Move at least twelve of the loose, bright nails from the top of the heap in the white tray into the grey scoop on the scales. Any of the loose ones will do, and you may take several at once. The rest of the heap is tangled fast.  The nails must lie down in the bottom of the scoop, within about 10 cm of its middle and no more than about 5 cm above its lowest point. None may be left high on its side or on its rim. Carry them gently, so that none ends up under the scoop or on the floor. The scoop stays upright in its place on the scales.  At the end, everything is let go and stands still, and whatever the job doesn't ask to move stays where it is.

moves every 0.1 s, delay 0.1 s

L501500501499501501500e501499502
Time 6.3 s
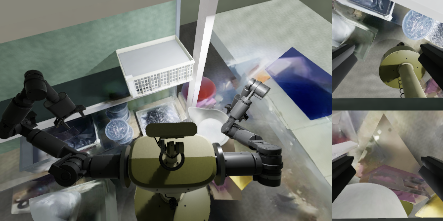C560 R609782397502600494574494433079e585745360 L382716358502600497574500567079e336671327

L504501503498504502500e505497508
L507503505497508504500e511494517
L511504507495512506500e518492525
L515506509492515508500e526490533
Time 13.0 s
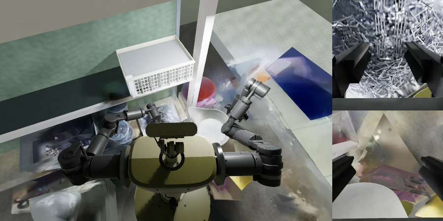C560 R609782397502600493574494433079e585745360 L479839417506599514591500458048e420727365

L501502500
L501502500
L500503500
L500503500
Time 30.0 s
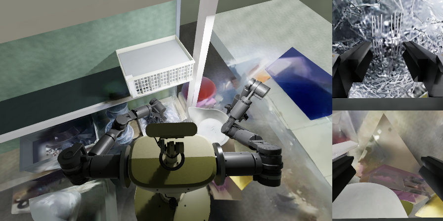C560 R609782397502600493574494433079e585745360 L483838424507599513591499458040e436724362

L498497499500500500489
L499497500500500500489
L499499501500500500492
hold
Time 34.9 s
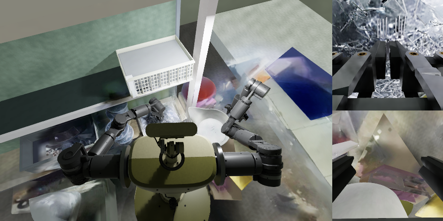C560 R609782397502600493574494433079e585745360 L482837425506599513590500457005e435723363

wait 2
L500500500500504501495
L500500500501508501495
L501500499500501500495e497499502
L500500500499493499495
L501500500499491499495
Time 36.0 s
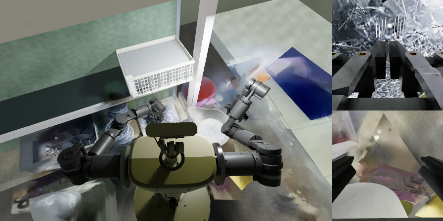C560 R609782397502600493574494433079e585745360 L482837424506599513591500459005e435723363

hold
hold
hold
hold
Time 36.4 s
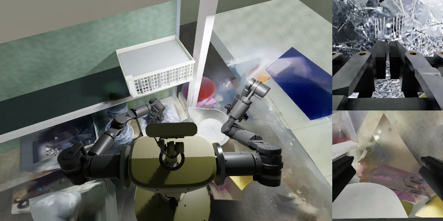C560 R609782397502600493574494433079e585745360 L482837424507599513590499457004e435723363

L500498500
L500495500
L500494499
L499494499
L499493500
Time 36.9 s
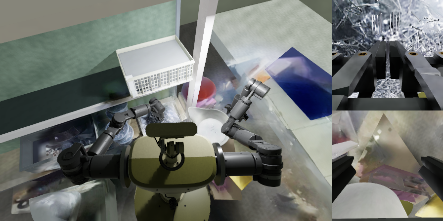C560 R609782397502600493574494433079e585745360 L483836423507599512590499457004e433722364

L499493500
L499494501
L499494501
L500494500
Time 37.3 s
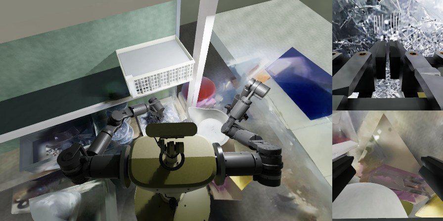C560 R609782397502600493574494433079e585745360 L482833423507599512590499457004e430720366

L499494500
L500496500
hold
hold
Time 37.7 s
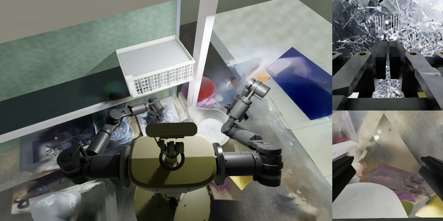C560 R609782397502600493574494433079e585745360 L482832422507599512590499457004e429718367

hold
L502498498503499501496
L504496496505499502496
L506492494509500503496
L508489492512499503496
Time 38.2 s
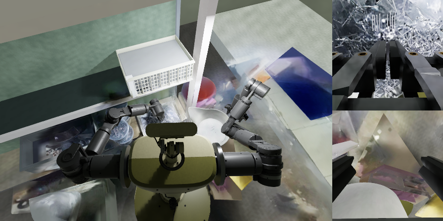C560 R609782397502600493574494433079e585745360 L483830421504598517591503459004e428716368

L513483489515501504496
L516479488517501505496
L521470487516502505496
L526463486514503505496
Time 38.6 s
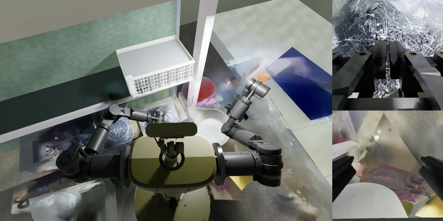C560 R609782397502600493574494433079e585745360 L489823416498592538591517463004e429709370

L528457490508505502496e514488497
L527454493502507500496e503486501
L524454497496508498496
L524453500492509497496
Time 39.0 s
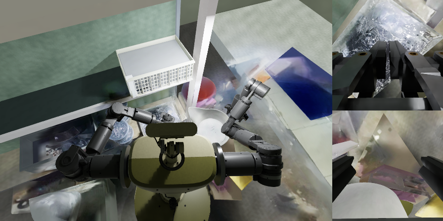C560 R609782397502600493574494433079e585745360 L500805412499589546587523457004e435702369

L525452501490509496496
L525453501488509495496
L526454499488510493496
L528455497489510492496
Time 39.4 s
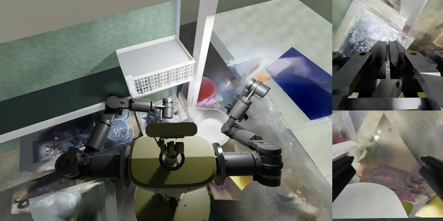C560 R609782397502600493574494433079e585745360 L511786412511594531580510441004e433692370

L530456494492510492496
L532457492494510491496
L534461487499510489496
L534463485502509489496
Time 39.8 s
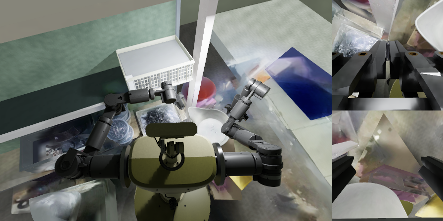C560 R609782397502600493574494433079e585745360 L523767410527595518570494429004e433686370

L535465482505508489496
L537466481507507488496
L533471481508507489496
L528475484508505490496
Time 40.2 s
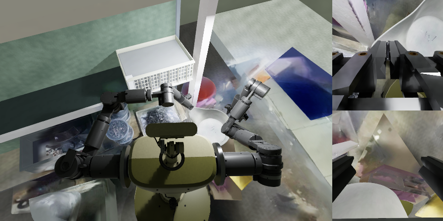C560 R609782397502600493574494433079e585745360 L539753402544587521560489421004e430682371

L521482488507504493496
L514488492505503495496e499490499
L507494496502502498496e499492499
L502498500
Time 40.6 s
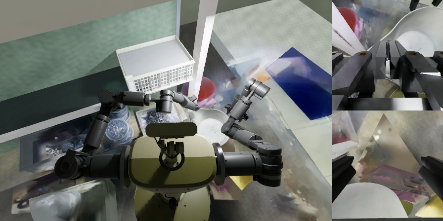C560 R609782397502600493574494433079e585745360 L547746398554580526555490417004e429680371

hold
hold
hold
L502505499501502499496e499505501
L508519497503507499496e501519502
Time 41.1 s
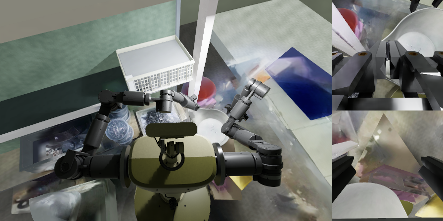C560 R609782397502600493574494433079e585745360 L547746398554580526554491416004e429681371

L516536492505513500496e505536502
L521549485507518499496e507549500
L525557475509522498496e506557496
L527558467510523497496e507560491
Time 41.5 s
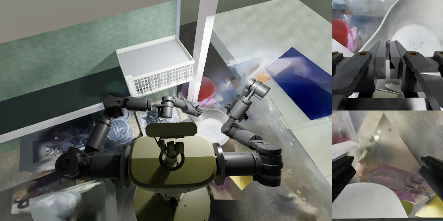C560 R609782397502600493574494433079e585745360 L554762394560577521534499406004e431695370

L527555460510523497496e508559486
L523547459509520497496e507551483
L518535463507515496496e504539485
L511520475504510497496e502524490
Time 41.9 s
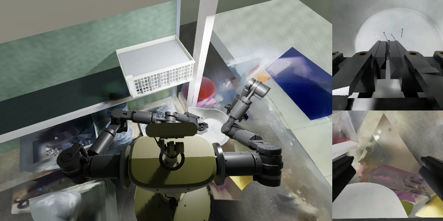C560 R609782397502600493574494433079e585745360 L564782379568572512503513401004e433716366

L504508490502504499496e501510495
L501501498
hold
hold
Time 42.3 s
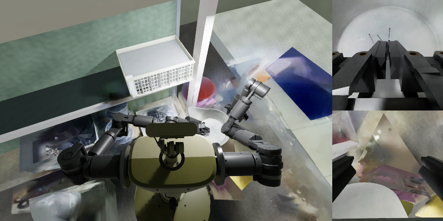C560 R609782397502600493574494433079e585745360 L566786374570571510498517401004e434722364

hold
hold
L499500500500500500540
L499499500500500500540
L499500500500500500539
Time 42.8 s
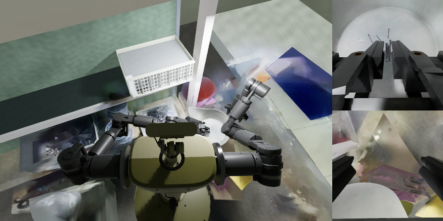C560 R609782397502600493574494433079e585745360 L566786374570570510497517401020e434722364

L500500500499500500519
L500500500500500500506
hold
hold
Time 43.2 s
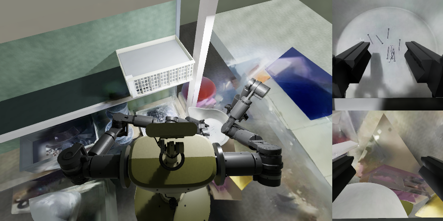C560 R609782397502600493574494433079e585745360 L566786374570570510497516401048e434721364

hold
hold
L488484502495494502500
L476469503491489503500
L471463505491488503500
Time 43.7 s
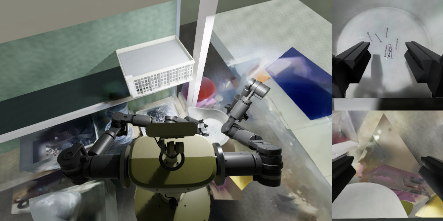C560 R609782397502600493574494433079e585745360 L563782373569572510503511401048e432720365

L470464504491487504500
L468465503490487504500
L466466502490488503500e482473512
L462468501491488504500e479472512
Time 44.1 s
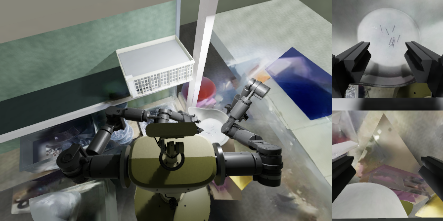C560 R609782397502600493574494433079e585745360 L550767374563577511522496403048e425712369

L460469501491488504500
L459471500491488503500
L459472499491488503500
L476483500495493502500e487484504
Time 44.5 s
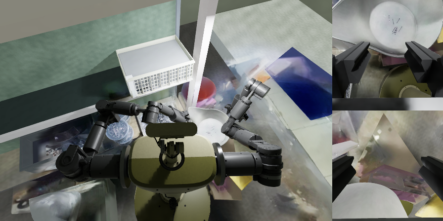C560 R609782397502600493574494433079e585745360 L533754374557581511540484410048e416703373

L494495501e497491501
hold
hold
hold
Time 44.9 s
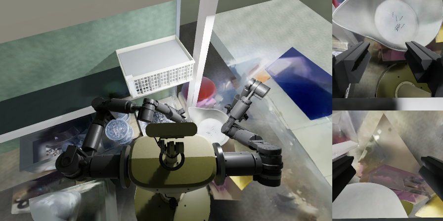C560 R609782397502600493574494433079e585745360 L529751374556582511544482412048e413700374

L500503502e501500500
L501510508498498502500e503503499
L502521516496495503500e507506498
L502533523495493504500e507510498
L500543530494491505500e509514497
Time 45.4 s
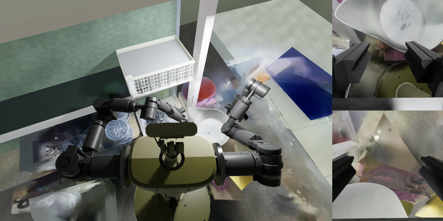C560 R609782397502600493574494433079e585745360 L530757380553584511549480415048e415701373

L497552534493490505500e510517496
L492559538493489506500e511519495
L486565541494487507500e513520493
L480569541495487508500e514521492
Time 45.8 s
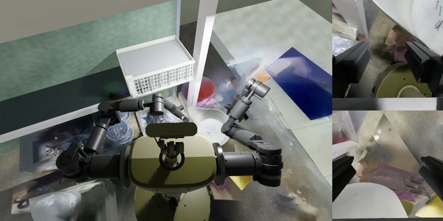C560 R609782397502600493574494433079e585745360 L527780396544589510563477426048e420708372

L473570541496487508500e515521491
L466569540498486508500e514521490
L461565539500487508500e513520490
L458558536500489508500e514519489
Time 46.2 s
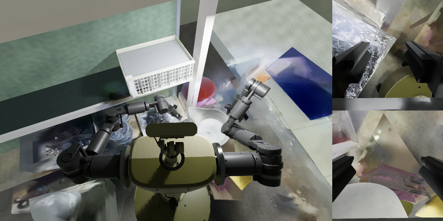C560 R609782397502600493574494433079e585745360 L514808414531594514579483441048e425716368

L456551532501490508500e514517489
L457543528502491508500e512515490
L461534524503492507500e510513490
L468525518503494505500e507511492
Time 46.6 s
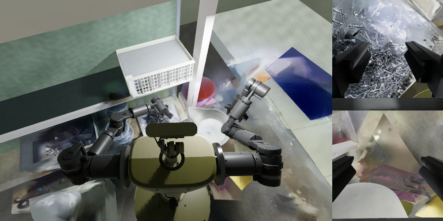C560 R609782397502600493574494433079e585745360 L495828427517597519588494453048e431723364

L475517513502496504500e504508494
L485509508501498502500e504504496
L495504503e502502499
hold
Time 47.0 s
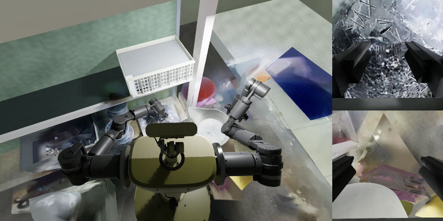C560 R609782397502600493574494433079e585745360 L487834432512597523591499458048e433726362

hold
hold
hold
L501501500
L501502500500499501500
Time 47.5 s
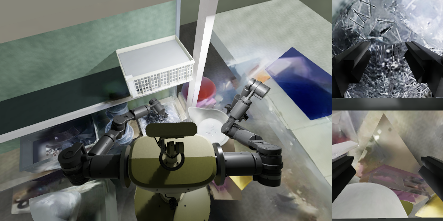C560 R609782397502600493574494433079e585745360 L486835432512597523591499458048e433726362

L501502500
Le502499500
L500501500
L500502501
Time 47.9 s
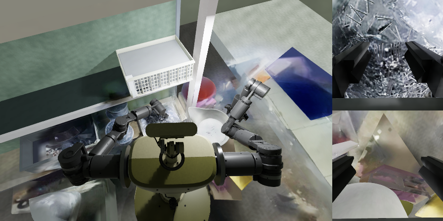C560 R609782397502600493574494433079e585745360 L487836431511597522591499458048e436727361

L500502501
hold
L500501500
L501502501
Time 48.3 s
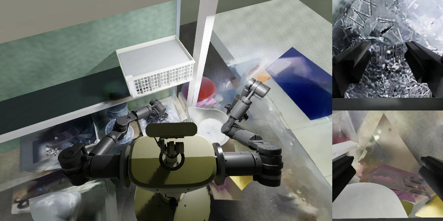C560 R609782397502600493574494433079e585745360 L486836432510597523591500458048e437726360

L501503501
L500500500
L500500500
L500500500
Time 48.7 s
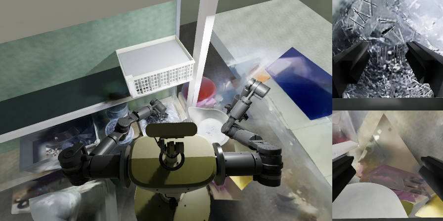C560 R609782397502600493574494433079e585745360 L486836433510597523591501458051e439727359

L500499500
L499498500
hold
Le499500501
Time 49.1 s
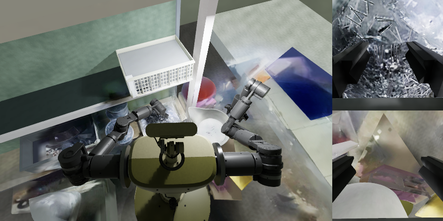C560 R609782397502600493574494433079e585745360 L487837432511597522591500458051e437727360

L500499500500501500494
L500498500500501500494
L499498500500500501489
L499498500500500500489
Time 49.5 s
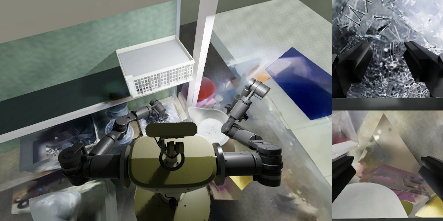C560 R609782397502600493574494433079e585745360 L487836431511597522590499457044e436726361

L500498500500500500489e494496505
L499499500500500500489
L500499500500500500489
L499499501500500500492
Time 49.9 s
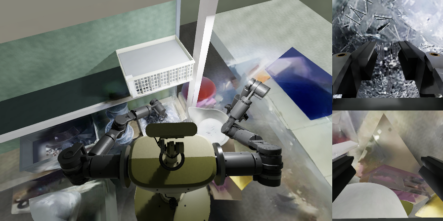C560 R609782397502600493574494433079e585745360 L487836431511597522590500457027e435725362

hold
hold
hold
hold
L500500500500500500479
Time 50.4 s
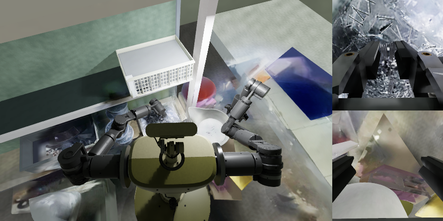C560 R609782397502600493574494433079e585745360 L486835431510597522590500457021e434725362

L500500500500500500479
L499500500500500500488
hold
hold
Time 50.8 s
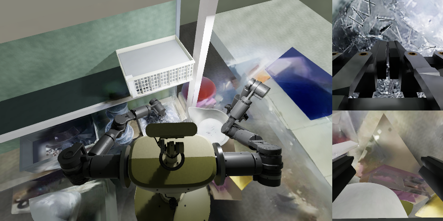C560 R609782397502600493574494433079e585745360 L486835432511597522590500457003e434725362

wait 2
L500498499
L500496499
L499494499
L499494499
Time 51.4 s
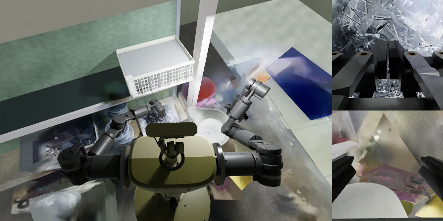C560 R609782397502600493574494433079e585745360 L487835430511597522590499457003e432724363

L498494500
L498494500
L498494500
L499494499
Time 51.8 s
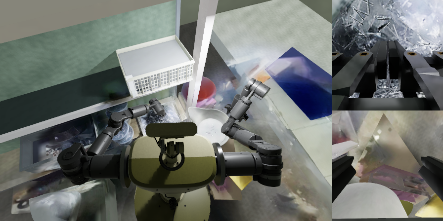C560 R609782397502600493574494433079e585745360 L486832430511597522590499457003e429722365

L499493499
L499493500
L498496500
L499499500
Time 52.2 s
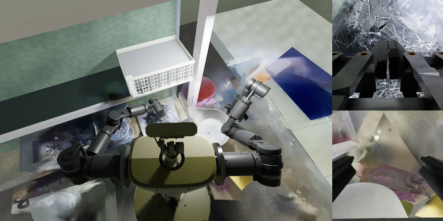C560 R609782397502600493574494433079e585745360 L486830429511597522590499457003e427721366

hold
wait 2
L501498498503499501497
L502496496506499501497
L504492494510500501497
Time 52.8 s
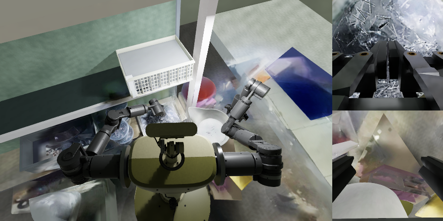C560 R609782397502600493574494433079e585745360 L487829428510596524591501459003e425720367

L506488492513499502497
L511481487516500503497
L514475484519499503497
L519463483516501503497
